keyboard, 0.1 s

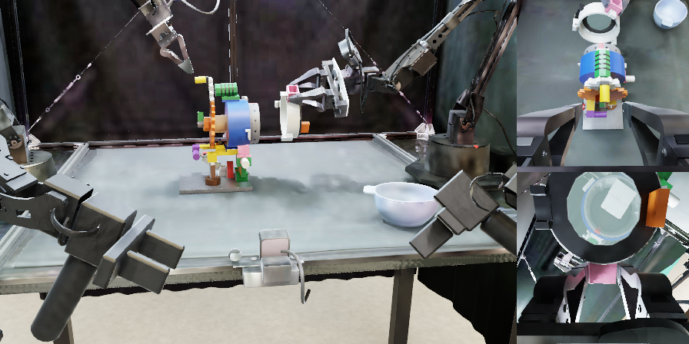R 82 161 1083, -99 7 -8, 11 52 -85, 28. L -148 107 1076, 58 81 7, 13 0 -99, 44. Camera 369, 0 30 95, 100 0 0

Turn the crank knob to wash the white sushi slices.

R> a3 f1 s2 x28
